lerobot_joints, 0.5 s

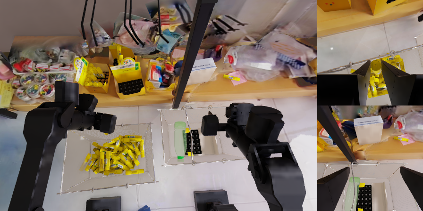R joints 0 70 72 -45 0 1, 349 -241 323, 74 1 -68, -2 -100 -3, 86. L joints -2 99 98 -72 8 11, 372 207 252, 27 -14 -95, -25 -97 7, 17. Camera 202 -12 814, 36 -2 -93, -6 -100 0
{"right_j1.pos": -0.4, "right_j2.pos": 70.2, "right_j3.pos": 72.4, "right_j4.pos": -44.9, "right_j5.pos": -0.4, "right_j6.pos": 1.5, "right_grip.pos": 100, "left_j1.pos": -1.6, "left_j2.pos": 99.3, "left_j3.pos": 97.5, "left_j4.pos": -72.5, "left_j5.pos": 7.8, "left_j6.pos": 11.2, "left_grip.pos": 20}

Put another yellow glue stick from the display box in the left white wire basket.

{"right_j1.pos": -0.4, "right_j2.pos": 70.2, "right_j3.pos": 72.4, "right_j4.pos": -44.9, "right_j5.pos": -0.4, "right_j6.pos": 1.5, "right_grip.pos": 100, "left_j1.pos": -7.1, "left_j2.pos": 95.5, "left_j3.pos": 70.7, "left_j4.pos": -66.4, "left_j5.pos": 2.4, "left_j6.pos": -4.6, "left_grip.pos": 16}
